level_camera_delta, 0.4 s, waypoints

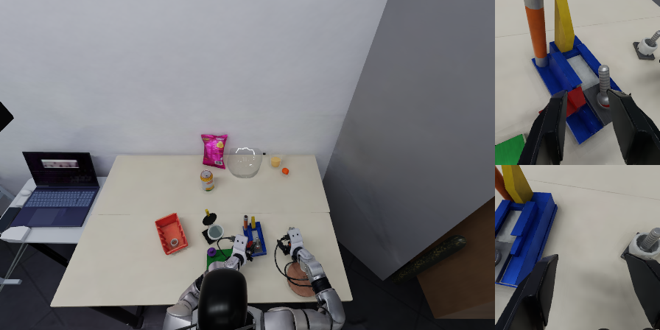R 177 1013 452, -36 56 75, 93 10 37, 57. L 23 1002 426, 42 47 77, 90 -19 -38, 34. Camera 1089, 1 76 65, 100 -2 0

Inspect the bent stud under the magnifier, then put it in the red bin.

R539516517494512491501 L510482499505498482501
